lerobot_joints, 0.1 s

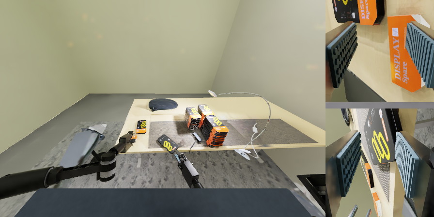R joints -77 47 -103 109 -58 32, 455 -104 42, 90 32 -30, -33 4 -94, 30. L joints 39 39 -114 1 63 0, 589 249 70, 79 0 -62, -62 0 -79, 43. Torso joints 253. Base. Camera 103 0 705, 81 0 -58, 0 -100 0
{"right_j1.pos": -77.0, "right_j2.pos": 47.2, "right_j3.pos": -103.4, "right_j4.pos": 108.6, "right_j5.pos": -58.4, "right_j6.pos": 32.0, "right_grip.pos": 36, "left_j1.pos": 39.3, "left_j2.pos": 38.7, "left_j3.pos": -114.4, "left_j4.pos": 1.3, "left_j5.pos": 63.1, "left_j6.pos": -0.4, "left_grip.pos": 51, "t1.pos": 252.8, "forward.pos": 0.0, "left.pos": 0.0, "turn_left.pos": 0.0}

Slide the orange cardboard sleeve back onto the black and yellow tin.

{"right_j1.pos": -81.7, "right_j2.pos": 56.7, "right_j3.pos": -94.6, "right_j4.pos": 101.5, "right_j5.pos": -66.2, "right_j6.pos": 27.6, "right_grip.pos": 52, "left_j1.pos": 39.3, "left_j2.pos": 38.7, "left_j3.pos": -114.4, "left_j4.pos": 1.3, "left_j5.pos": 63.1, "left_j6.pos": -0.3, "left_grip.pos": 57, "t1.pos": 252.8, "forward.pos": 0.0, "left.pos": 0.0, "turn_left.pos": 0.0}
